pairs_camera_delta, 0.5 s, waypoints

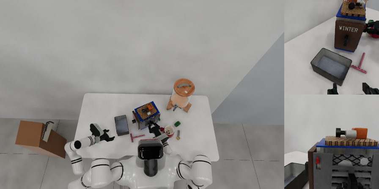R 72 231 1346, -42 -62 66, 90 -38 21, 26. L -234 293 1258, 47 1 88, 68 64 -37, 62. Camera 1396, 0 -50 -87

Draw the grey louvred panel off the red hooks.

R: position x=-1 y=-1 z=+3 rotation rx=-0.1 ry=+0.1 rz=-0.1 grip=-3 | L: position x=+0 y=+0 z=+0
